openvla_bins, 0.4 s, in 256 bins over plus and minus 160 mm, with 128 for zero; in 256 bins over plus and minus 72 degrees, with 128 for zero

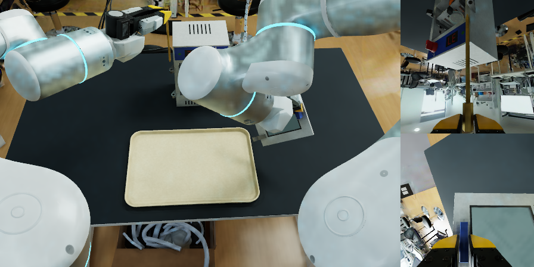R 250 -60 877, 65 22 72, -76 22 62, 11. L -90 -307 853, 59 -45 67, -79 -48 38, 13. Camera 857, 1 -62 -79

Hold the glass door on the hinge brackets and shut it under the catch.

102 115 152 155 119 126 0 128 128 128 128 128 128 0
